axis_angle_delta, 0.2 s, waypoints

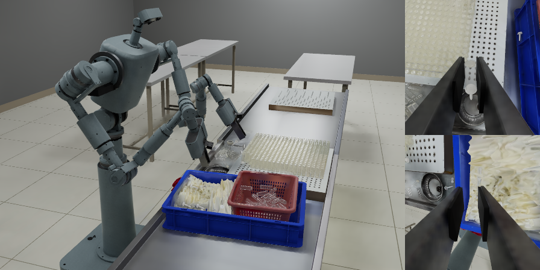R 429 -140 174, 14 37 -92, 12 -93 -35, 18. L 514 125 211, 53 8 -84, 11 -99 -2, 14. Camera 973 -1678 889, -32 88 -34, 94 34 0

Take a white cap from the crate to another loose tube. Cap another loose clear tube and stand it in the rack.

right position: -0.4 -5.7 -1.6; rotation: -0.88 0.40 -0.25 8.8; gripper: 1.8
left position: -0.7 0.8 -1.9; rotation: 0.44 -0.59 0.68 14.6; gripper: 0.0
